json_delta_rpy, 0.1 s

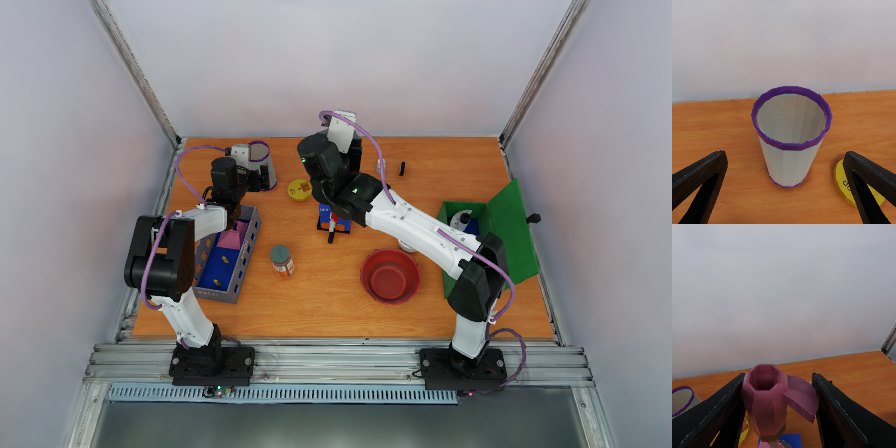R 414 -11 375, 97 -14 -19, -15 -99 -4, 46. L 510 251 155, 92 -10 -37, -10 -99 1, 91. Camera -160 -12 966, 51 2 -86, 1 -100 -1

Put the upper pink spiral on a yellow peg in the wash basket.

{"right": {"position": {"x": -9.9, "y": 0.9, "z": 0.1}, "rotation": {"roll": 0.1, "pitch": 0.1, "yaw": -0.4}, "grip": 0.43}, "left": {"position": {"x": -6.6, "y": -5.3, "z": 5.4}, "rotation": {"roll": 2.4, "pitch": -0.9, "yaw": -2.0}, "grip": 0.93}}
